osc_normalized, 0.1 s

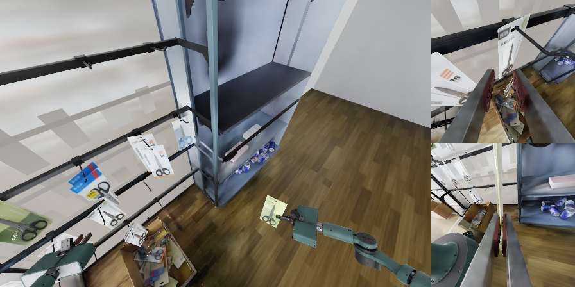R 516 -288 667, 41 78 -46, 82 -54 -20, 2. L 425 524 704, 78 19 -60, 24 -97 1, 21. Base. Camera 304 0 1383, 68 0 -73, 0 -100 0

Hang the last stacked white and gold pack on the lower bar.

[0.000, 0.000, 0.000, 0.000, 0.000, 0.000, 1.00, 0.027, 0.027, 0.000, 0.002, 0.019, 0.007, 0.49, 0.000, 0.000, 0.000]
